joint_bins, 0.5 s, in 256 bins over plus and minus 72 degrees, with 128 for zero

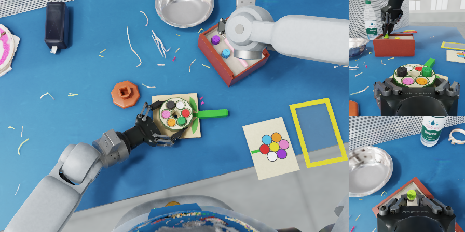R joints 20 48 -87 97 136 -4 54, 572 -225 74, 49 -10 -87, -20 -98 0, 21. L joints 78 -58 1 -98 -12 1 28, 359 -45 21, 41 -85 -33, -90 -44 0, 90. Camera 80 2 1021, 27 -4 -96, -13 -99 0

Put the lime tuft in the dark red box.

125 129 127 125 126 129 126 0 128 128 128 128 128 128 128 124
